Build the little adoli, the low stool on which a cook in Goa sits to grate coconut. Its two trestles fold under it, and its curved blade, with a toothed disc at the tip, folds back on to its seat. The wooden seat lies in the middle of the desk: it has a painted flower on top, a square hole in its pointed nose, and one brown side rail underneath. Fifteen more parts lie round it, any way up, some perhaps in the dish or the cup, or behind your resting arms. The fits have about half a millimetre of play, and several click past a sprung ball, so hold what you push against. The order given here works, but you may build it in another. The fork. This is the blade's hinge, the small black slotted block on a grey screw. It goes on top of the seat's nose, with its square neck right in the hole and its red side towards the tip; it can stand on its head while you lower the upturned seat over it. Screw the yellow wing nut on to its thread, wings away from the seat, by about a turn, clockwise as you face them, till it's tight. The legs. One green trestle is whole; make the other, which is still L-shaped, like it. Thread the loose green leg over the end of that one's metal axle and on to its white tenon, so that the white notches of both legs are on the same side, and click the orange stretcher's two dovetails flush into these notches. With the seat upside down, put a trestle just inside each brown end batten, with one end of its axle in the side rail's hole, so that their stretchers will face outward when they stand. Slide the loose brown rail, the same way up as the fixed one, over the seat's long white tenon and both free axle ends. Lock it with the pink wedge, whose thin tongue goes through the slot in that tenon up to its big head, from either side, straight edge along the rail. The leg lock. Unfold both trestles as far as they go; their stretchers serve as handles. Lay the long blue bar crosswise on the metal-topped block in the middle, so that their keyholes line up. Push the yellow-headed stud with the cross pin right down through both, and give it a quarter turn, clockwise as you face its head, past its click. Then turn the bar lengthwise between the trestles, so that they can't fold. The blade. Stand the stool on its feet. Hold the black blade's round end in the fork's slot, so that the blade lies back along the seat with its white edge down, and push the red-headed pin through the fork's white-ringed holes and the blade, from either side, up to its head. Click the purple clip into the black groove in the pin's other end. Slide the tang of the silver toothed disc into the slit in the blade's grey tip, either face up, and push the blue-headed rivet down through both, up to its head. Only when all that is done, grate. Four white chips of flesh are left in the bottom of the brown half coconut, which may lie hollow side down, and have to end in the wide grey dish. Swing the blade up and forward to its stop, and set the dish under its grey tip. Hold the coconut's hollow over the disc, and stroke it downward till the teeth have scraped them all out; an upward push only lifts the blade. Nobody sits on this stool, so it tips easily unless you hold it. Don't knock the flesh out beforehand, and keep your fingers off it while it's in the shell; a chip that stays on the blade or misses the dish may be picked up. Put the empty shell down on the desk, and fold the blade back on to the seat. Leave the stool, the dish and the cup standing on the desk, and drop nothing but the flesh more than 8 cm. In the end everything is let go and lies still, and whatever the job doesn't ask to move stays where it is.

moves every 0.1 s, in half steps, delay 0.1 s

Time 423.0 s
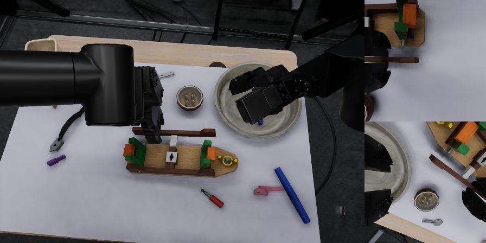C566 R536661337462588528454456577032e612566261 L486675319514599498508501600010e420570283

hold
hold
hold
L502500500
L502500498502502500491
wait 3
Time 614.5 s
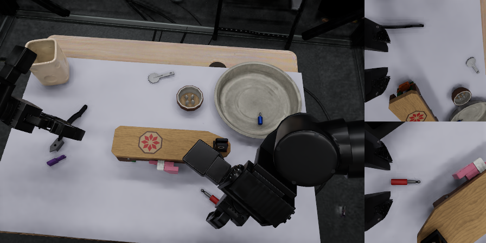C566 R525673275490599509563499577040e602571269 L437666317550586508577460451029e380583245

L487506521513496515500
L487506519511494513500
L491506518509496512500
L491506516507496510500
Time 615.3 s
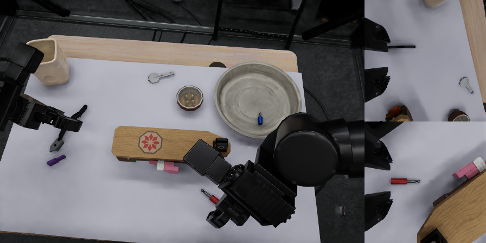C566 R525673275490599509563499577040e602571269 L432669325533591524585481451029e380583245

L496504506504498506500
L498502506504500504500
L498504508504498504500
L496504508504498506500
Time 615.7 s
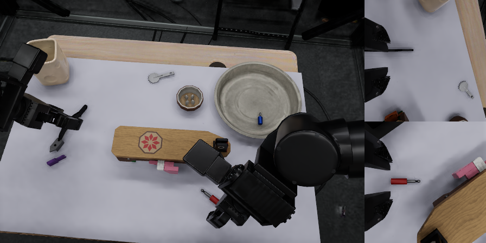C566 R525673275490599509563499577040e602571269 L431669326529592527587487452029e380583245

L498504504504500504500
L500504504504500504500e500512498
L496504504e500512498
L496504504502498504500
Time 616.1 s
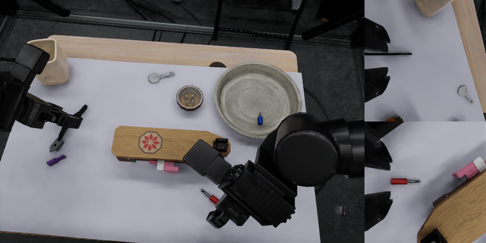C566 R525673275490599509563499577040e602571269 L430670328525592530588491453029e380584245

L496504506504498504500
L500502506504500504500
L498502506504500504500
L496502506504498504500
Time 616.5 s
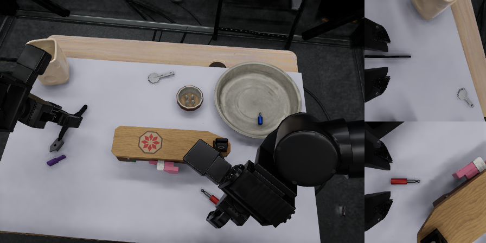C566 R525673275490599509563499577040e602571269 L429671329522592532588495453029e380585245

L498504506504498504500
L498504504504500504500
hold
hold
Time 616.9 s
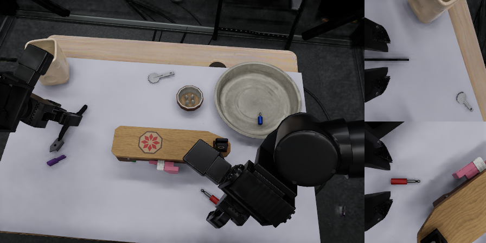C566 R525673275490599509563499577040e602571269 L429671330520591535589499454029e380585245

hold
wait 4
L500506502500498500491
L502512506500500500491
L504516504498500500493
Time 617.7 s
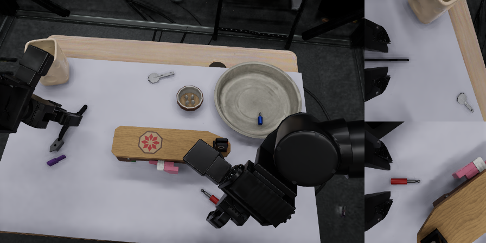C566 R525673275490599509563499577040e602571269 L429672331519591536589499454026e380586245

L506514504
L504512504
L504510504
L504510504
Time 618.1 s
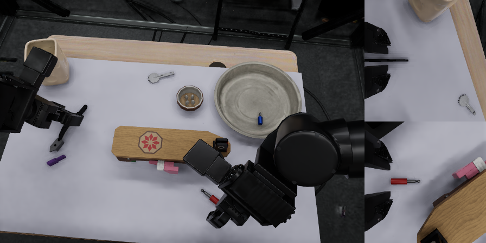C566 R525673275490599509563499577040e602571269 L429675332519592535589499454021e381587246

L506510502
L504508502
L504508502
L504508504
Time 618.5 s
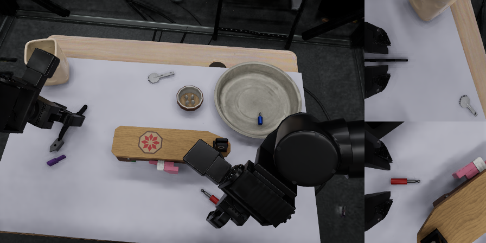C566 R525673275490599509563499577040e602571269 L429676332519592535589499454021e381587247

L504508504
L504508504
L504508502
L506508502
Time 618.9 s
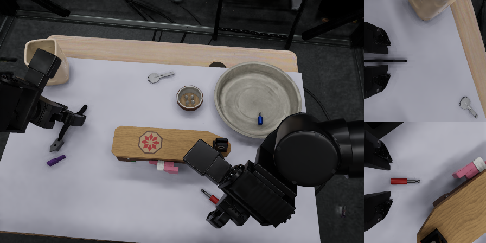C566 R525673275490599509563499577040e602571269 L430678333519592535589499454021e382588248

L504508502
L504508504
L504506502
L504502502
